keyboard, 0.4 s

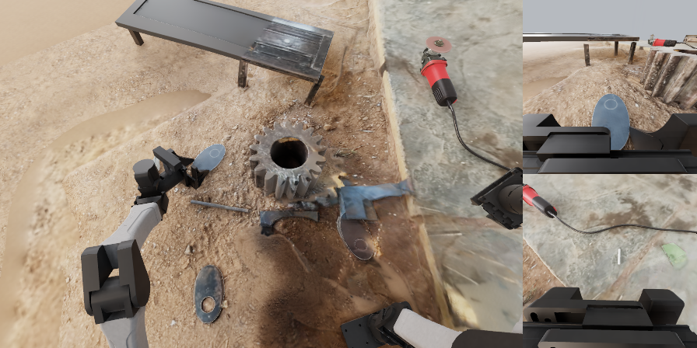R 519 557 180, 48 80 35, 59 0 -81, 36. L -228 752 402, 59 26 76, 79 -3 -61, 72. Camera 764, -1 90 44, 100 1 0

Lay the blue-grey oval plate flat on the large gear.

L> d4 r56 s7 x40
